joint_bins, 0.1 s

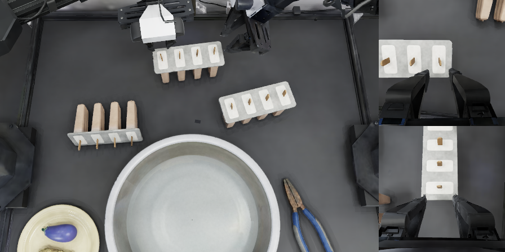R joints -46 11 17 45 45 -81, 260 -75 138, -7 62 -78, 99 12 1, 37. L joints 36 28 -18 -12 87 120, 247 71 140, -24 -2 -97, -14 99 1, 27. Camera -149 3 795, 30 1 -95, 0 -100 -1

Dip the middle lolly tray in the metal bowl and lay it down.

129 130 127 129 126 127 146 127 128 130 128 125 128 110
